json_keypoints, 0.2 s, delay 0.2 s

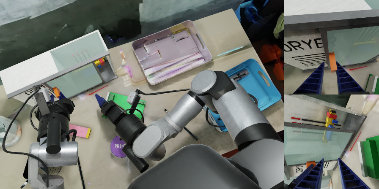R 431 12 128, 93 12 -35, -32 -25 -91, 35. L 513 140 159, 79 -19 -58, -23 -97 1, 28. Camera 172 -11 982, 21 -13 -97, -53 -85 0
{"right": {"points": [319.6, -1.8, 170.7, 439.7, 19.0, 153.4, 422.1, 5.2, 102.8]}, "left": {"points": [418.1, 163.3, 228.7, 507.7, 116.6, 159.8, 518.8, 163.6, 159.1]}}

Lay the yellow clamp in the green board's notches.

{"right": {"points": [336.8, -6.1, 156.0, 458.8, 9.5, 155.2, 447.0, 4.8, 102.5]}, "left": {"points": [425.6, 222.5, 229.8, 516.2, 177.9, 160.7, 526.5, 224.2, 160.5]}}
